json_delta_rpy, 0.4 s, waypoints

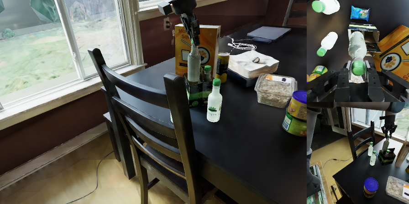R 686 -50 277, -9 -30 -95, 96 -29 0, 25. Camera 96 396 482, 77 -34 -53, -45 -89 -8

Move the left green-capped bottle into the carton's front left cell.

{"arm": {"position": {"x": -0.9, "y": -0.8, "z": -86.2}, "rotation": {"roll": -0.1, "pitch": 0.6, "yaw": 0.0}, "grip": 0.00}}
